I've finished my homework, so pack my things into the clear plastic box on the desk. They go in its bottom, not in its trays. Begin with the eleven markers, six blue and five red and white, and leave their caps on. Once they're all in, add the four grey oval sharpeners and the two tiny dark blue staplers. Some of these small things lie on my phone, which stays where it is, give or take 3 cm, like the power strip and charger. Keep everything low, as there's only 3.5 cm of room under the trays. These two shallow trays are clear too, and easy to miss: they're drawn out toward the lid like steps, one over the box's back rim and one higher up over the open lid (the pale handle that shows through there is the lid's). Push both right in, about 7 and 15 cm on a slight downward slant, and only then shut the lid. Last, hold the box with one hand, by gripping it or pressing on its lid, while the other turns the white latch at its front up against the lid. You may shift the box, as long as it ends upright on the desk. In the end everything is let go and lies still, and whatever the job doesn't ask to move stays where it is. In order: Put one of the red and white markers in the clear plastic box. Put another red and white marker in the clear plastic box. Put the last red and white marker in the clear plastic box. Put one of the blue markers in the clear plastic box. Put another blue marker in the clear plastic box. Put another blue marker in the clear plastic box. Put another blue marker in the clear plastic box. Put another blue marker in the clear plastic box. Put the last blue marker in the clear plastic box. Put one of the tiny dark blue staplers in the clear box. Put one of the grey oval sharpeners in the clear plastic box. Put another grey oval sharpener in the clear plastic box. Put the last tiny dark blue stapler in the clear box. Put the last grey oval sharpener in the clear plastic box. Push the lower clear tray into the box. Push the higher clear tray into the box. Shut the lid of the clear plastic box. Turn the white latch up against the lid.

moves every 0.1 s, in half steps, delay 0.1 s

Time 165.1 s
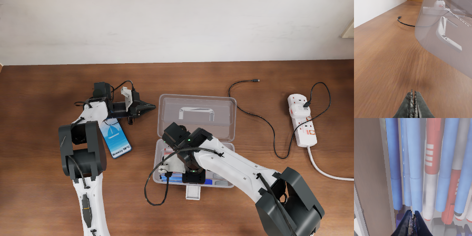C563 R509708302502600496506504600000 L474707365596519519519498402000

R505490488
R504494492
R502498496
hold
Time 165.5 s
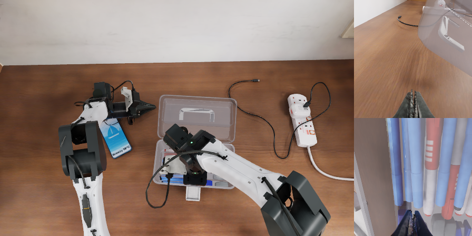C563 R510706301501600497506503600000 L474707365596519519519498402000

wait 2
R501476510
R501452522
R499414554504500504500
R492388587513498509500
